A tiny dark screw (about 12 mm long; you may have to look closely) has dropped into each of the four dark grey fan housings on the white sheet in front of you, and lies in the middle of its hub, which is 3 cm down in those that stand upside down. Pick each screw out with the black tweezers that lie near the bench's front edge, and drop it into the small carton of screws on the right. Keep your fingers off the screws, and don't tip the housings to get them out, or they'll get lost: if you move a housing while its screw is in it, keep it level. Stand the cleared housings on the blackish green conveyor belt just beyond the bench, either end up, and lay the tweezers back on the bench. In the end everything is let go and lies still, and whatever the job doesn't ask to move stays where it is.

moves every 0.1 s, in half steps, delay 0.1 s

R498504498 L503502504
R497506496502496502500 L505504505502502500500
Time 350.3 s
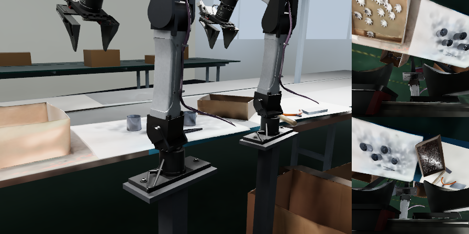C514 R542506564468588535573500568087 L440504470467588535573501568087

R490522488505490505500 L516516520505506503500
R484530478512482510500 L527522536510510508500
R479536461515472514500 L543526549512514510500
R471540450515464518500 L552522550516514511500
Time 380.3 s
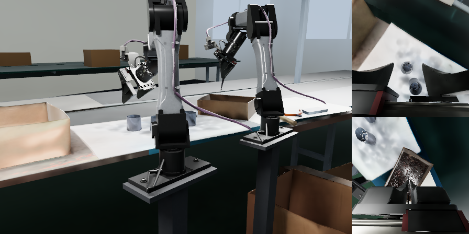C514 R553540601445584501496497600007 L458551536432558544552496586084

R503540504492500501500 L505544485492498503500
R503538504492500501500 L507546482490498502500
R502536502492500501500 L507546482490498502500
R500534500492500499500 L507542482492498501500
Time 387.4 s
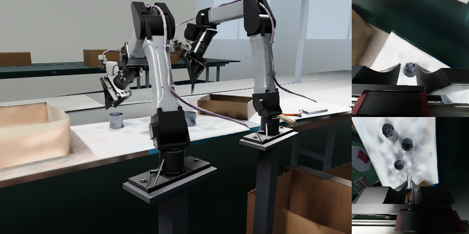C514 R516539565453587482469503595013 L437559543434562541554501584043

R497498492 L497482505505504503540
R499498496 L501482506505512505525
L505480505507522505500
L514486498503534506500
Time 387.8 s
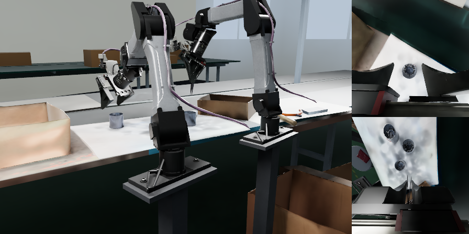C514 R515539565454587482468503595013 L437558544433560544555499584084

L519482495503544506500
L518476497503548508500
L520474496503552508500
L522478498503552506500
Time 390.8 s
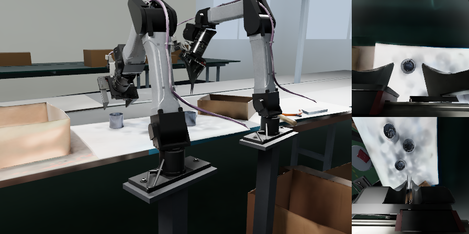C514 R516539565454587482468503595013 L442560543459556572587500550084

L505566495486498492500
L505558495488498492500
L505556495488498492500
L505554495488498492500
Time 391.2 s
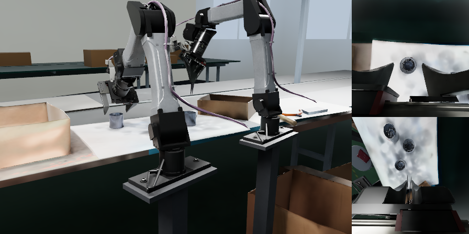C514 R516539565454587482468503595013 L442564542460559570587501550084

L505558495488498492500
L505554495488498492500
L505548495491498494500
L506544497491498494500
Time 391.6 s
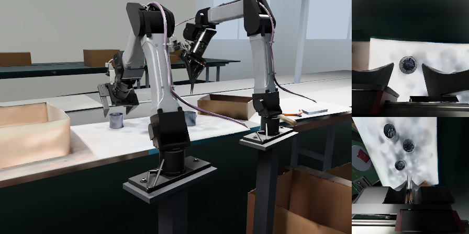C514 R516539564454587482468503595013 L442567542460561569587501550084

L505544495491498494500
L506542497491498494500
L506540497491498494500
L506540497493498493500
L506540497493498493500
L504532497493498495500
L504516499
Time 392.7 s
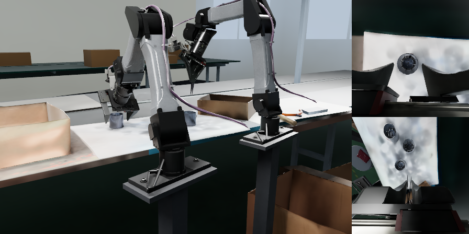C514 R516539564454587482468503595013 L443572541462565566586500550084

L499496504
L497496505
L497496505
L499496504
L499494504
L497494505
L496494503
hold
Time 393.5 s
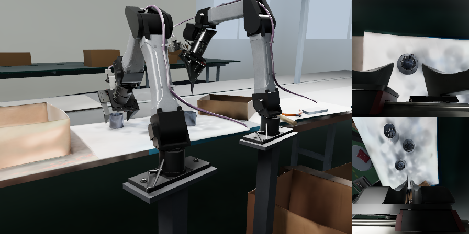C514 R516539564454587482468503595013 L443572541462565566586500550084

hold
hold
L500500500500500500460
L500500500500500500460
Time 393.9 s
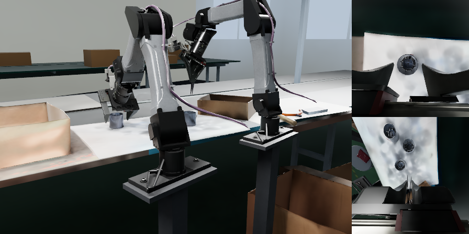C514 R516539564454587482468503595013 L443572542461564566586500550076

R500496500 L500500500500500500477
R500492500502500502500 L500500500500500500491
R498488502 L500500500500500500491
R498484502 L500500500500500500491
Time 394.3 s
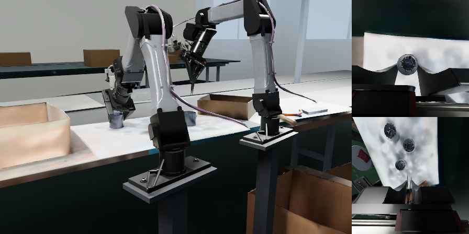C514 R516539564454587482468503595013 L443572542461564566586500550053

R496486501504500501500 L500498500
R492486501 L500494500
R487488494506498501500 L500476502505500503490
R480490489506498501500 L499460504509500504490
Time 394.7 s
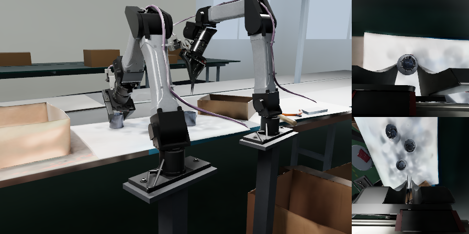C514 R516538563454587482467503594013 L443572542462565566586500550053

R469490477504496501500 L497434505514502508490
R462494470504496499500 L495410507518502511490
R459496463504496497500 L492396510521502513490
R456498459504496497500 L490400510521502513490
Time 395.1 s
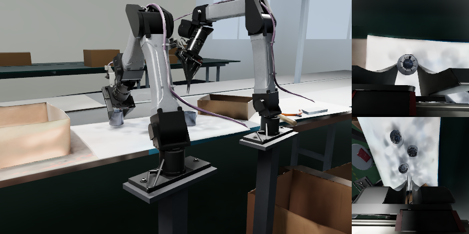C514 R510537557456588481462501592013 L442565542460561569586499550053

R456498459504496497500 L472424515514502510490
R456498459504498497500 L458440524509502506490
R459496465502498498500 L434450530505502503490
R460496469502500498500 L421472534500502502490
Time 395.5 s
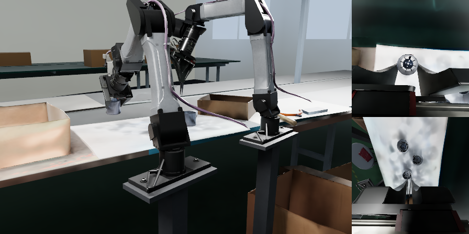C514 R503537548459589479456501590013 L437555546458556571586499551053

R464498480 L436500528496504499490
R464504480502500498500 L438508527493506497490
R462506480501500496500 L435504534493506497490
R462508480501498496500 L431494537498506500490
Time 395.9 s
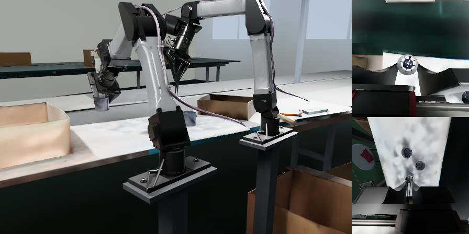C514 R499535543459589479454500589013 L426556550458560569585500552053

R460514481 L429500535498506500490
R460516479501498494500 L429510533496506499490
R460516481501498494500 L433516532498506498490
R457516477501498494500 L434528530498506498490
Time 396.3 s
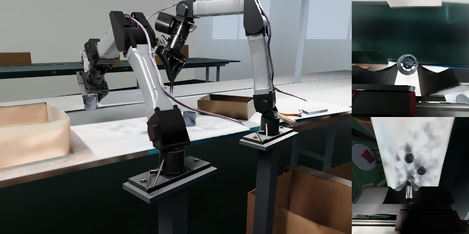C514 R494535537460589478451499587013 L414557556459562567585500552053

R457516475501498494500 L438536529496506499490
R464516480501500494500 L453532523498506498490
R466518482501500494500 L462538517
R469520485501500494500 L470536514500504500490
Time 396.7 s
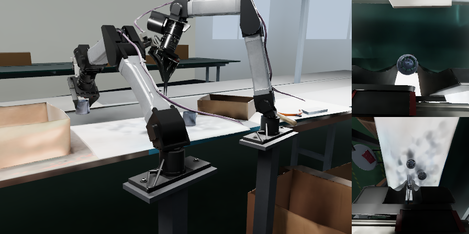C514 R489535532462590478448499585013 L405563561460564565585500552053

R472522489501500494500 L475530510
R475524494501502494500 L485532505
R477524498 L488530502
R478522500 L490526502
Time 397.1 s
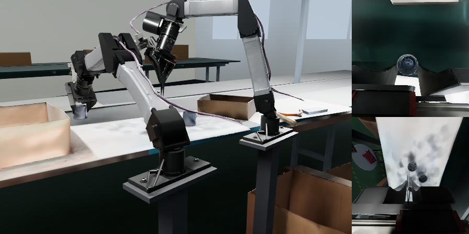C514 R486536529464590477447500585013 L402569562460565565585500552053

R480520502 L490518502
R483520505 L492520499
R483520507 L494524499
R485520507 L495530497
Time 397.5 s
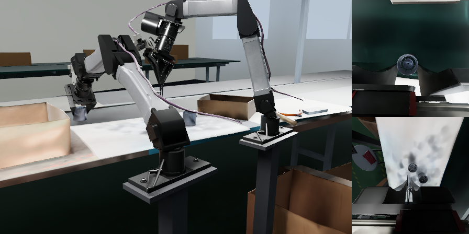C514 R485536528464590478447500585013 L401570563460564566585500552053

R485522507 L497534494
R487522504 L499536492495504497490
R487522506 L499536492495504497490
R491518504 L499532492
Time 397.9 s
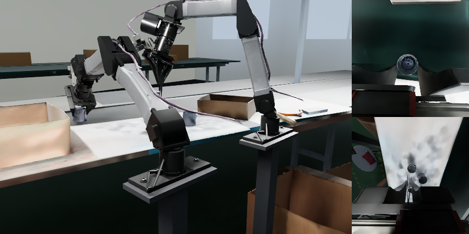C514 R484537528464591478447500585013 L401572563460564566585500552053

R492508503 L497524492
R494500503 L497516492
R496496501 L497516494
L497516494
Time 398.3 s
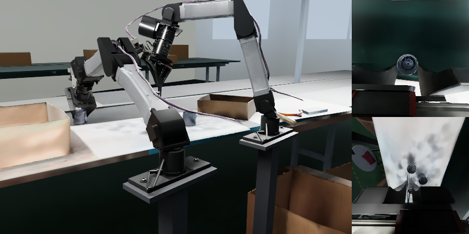C514 R483539528465591478448500585013 L401573563460564565585500552053

L497516494
L497514494
L499512496
L502510498
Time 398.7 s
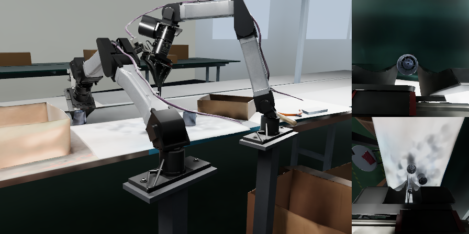C514 R483539528465591478448500585013 L400574563461564566586500551053

L504510497
L504510497
L504510497
L504506497
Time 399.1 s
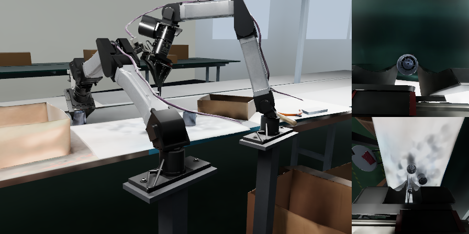C514 R483539528465591478448500585013 L400575563461564566586500551053

L502504498
hold
hold
hold
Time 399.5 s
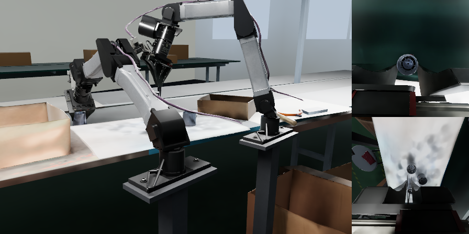C514 R483539528465591478448500585013 L401576562462565566586500551053

R500500502 L500498500500500500519
R498500502 L500498500500500500519
R497504505 L500498500500500500514
R495510507
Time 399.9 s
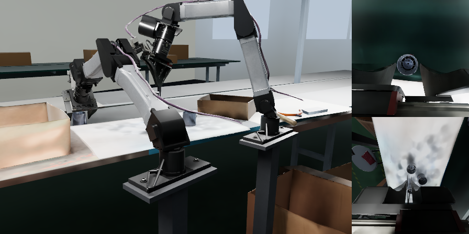C514 R483539529464591479448500585013 L401576562462565566586500551071

R493528507 L502496500
R494544509 L502494498
R503560508 L506480491
R515574503498498490500 L509464484
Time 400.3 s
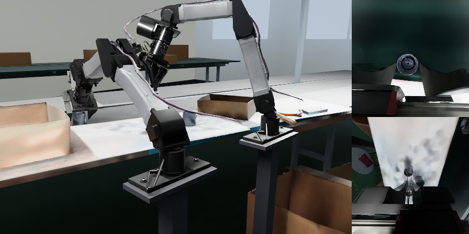C514 R479541530461590480448497585013 L401577562462566565586500551071

R519562503496498491500 L514432475
R519546503498498490500 L515386473507500507500
R517530503499498492500 L513358473512500508500
R515522503499498494500 L512352474512500510500
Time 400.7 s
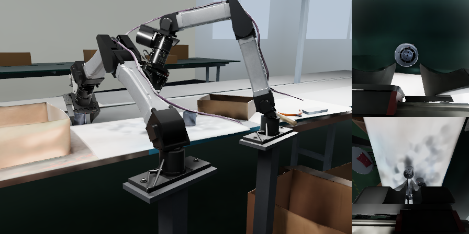C514 R480547530462590479448498585013 L405577557464569562586500550071

R517522503499498494500 L508376476510500508500
R517522503499498494500 L508402478507500505500
R513516504 L505430485507500503500
R507506503 L502444489505500503500
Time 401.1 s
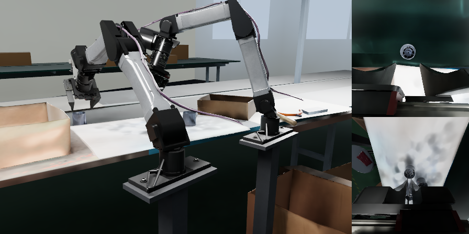C514 R481550529465591478447500585013 L406564553463567564586500550071

R502504502 L501448494507500505500
R502506502 L499444496507500505500
R500518502 L498442498507500505500
R502530502 L496438501509500506500
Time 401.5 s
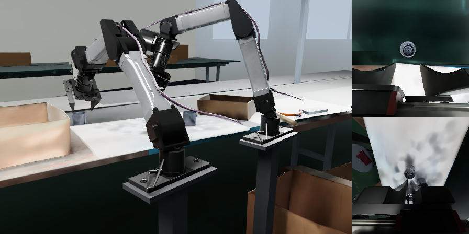C514 R481552529465591479447499584013 L407564552463568563586500551071

R502536500 L496444501509500506500
R504534499 L496460501507500505500
R502528500 L498486500
R504524499 L500506500
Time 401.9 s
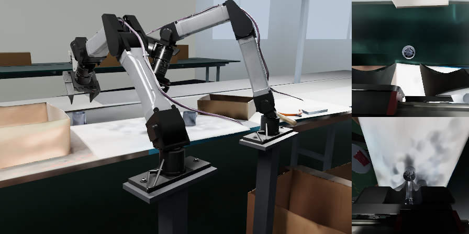C514 R481557529464591479447499584013 L406556552461564566586500551071

R502522500 L500512502
R502522500 L500514500
R502518500 L500512500
R502518500 L500512500
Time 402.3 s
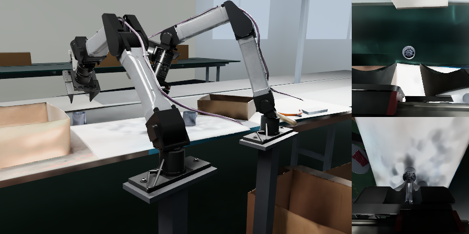C514 R481560529464591479447499584013 L406555552461564566586500551071

R502518500 L502514500
R502516500 L502512500
R502512500 L502512500
R500508500 L500512500
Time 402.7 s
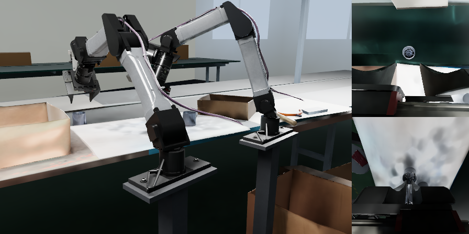C514 R481562529464591479447499584013 L406555552461564566586500551071

R500504500 L500510500
R500504500 L502510500
L500510500
R500504500 L500510500
L500510500
L500508500
L500508500
L500506500
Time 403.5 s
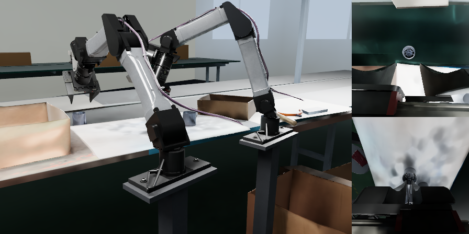C514 R481562529465591479447499584013 L406556552461564566586500551071

hold
hold
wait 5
R500500500500500500494
R500500500500500500494
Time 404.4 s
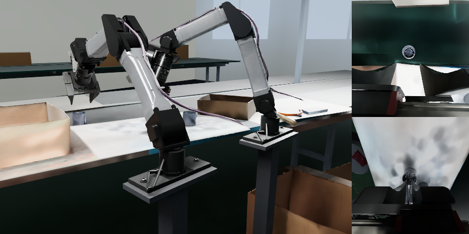C514 R481563529465591478447499585012 L406557552461564566586500551071

hold
hold
R500494500
R500492500
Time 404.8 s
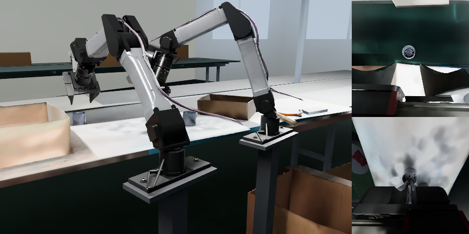C514 R481563529465591478447500585007 L406557552461564566586500551071

R498480500501500504508
R498468500501500508500
R496446501502500514500
R496424503505500519500
R496402501507500527500
R496386501510500533500
R498392498508500531500
R502408498507500525500
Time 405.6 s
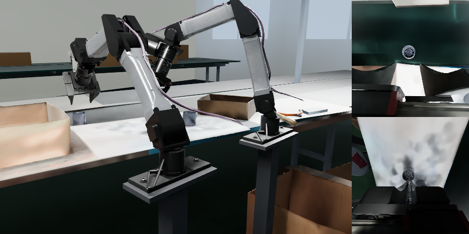C514 R481553530457588481447493585007 L406557552461564566586500551071

R504434499505500519500
R508450501504500513500
R521462504504500511500
R532472508504500509500
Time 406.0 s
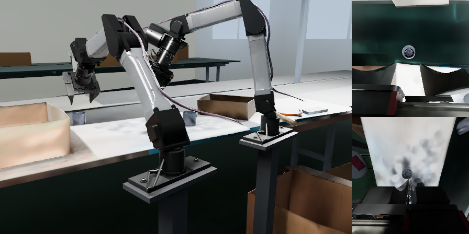C514 R481547530452586483448488585007 L406557552461564566586500551071

R532474508504498509500
R525472506504496509500
R521472502504496511500
R519472503504496509500
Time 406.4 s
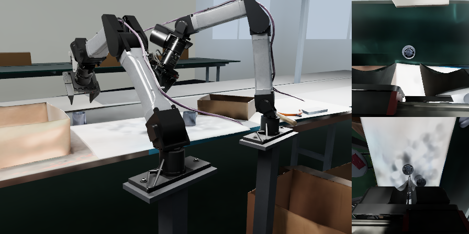C514 R486548532452586483449488585007 L406557552461564566586500551071

R519472503504496509500
R519472503504496509500
R516474499504496509500
R514474498504496509500
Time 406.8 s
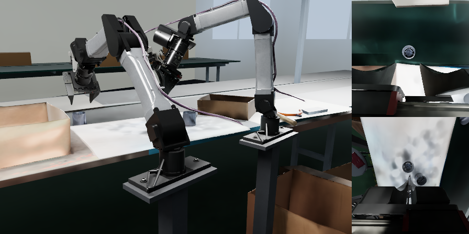C514 R489548533452586484449488585007 L406557552461564566586500551071

R512474498504496509500
R508474499504496509500
R504472497504496509500
R503472495504496509500
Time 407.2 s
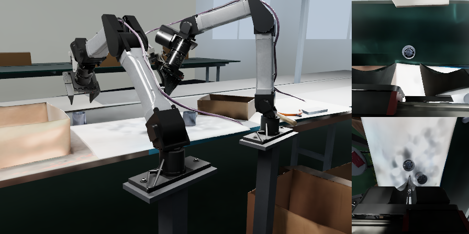C514 R490548533452586484449488585007 L406557552461564566586500551071

R503472495504496509500
R503472495504496509500
R502476498503498508500
R500488498
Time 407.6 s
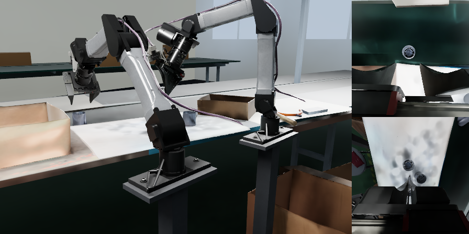C514 R491546533449585484449485585007 L406557552461564566586500551071

hold
hold
hold
R503500504496500499500 L506496499
R507500507493502497500 L512492498
